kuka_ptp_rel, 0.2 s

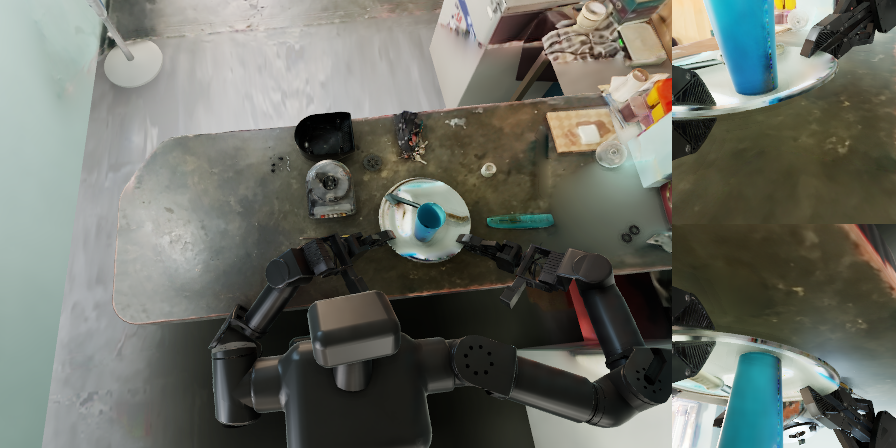R joints -92 -114 109 -104 37 -54 -10, 309 -367 46, 56 68 -48, 32 36 88, 9. L joints -14 18 -38 -122 -56 -21 -58, 345 -159 43, 29 -83 -48, -17 45 -88, 9. Camera 52 13 1136, 30 -2 -95, -10 -99 -2

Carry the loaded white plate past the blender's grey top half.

R: PTP_REL {A1 0.76, A2 -1.10, A3 -6.04, A4 -0.96, A5 -6.76, A6 -3.88, A7 6.71}
R: GRIP(0.0)
L: PTP_REL {A1 -1.74, A2 -0.14, A3 0.31, A4 -5.56, A5 2.24, A6 4.81, A7 -5.60}
L: GRIP(0.0)
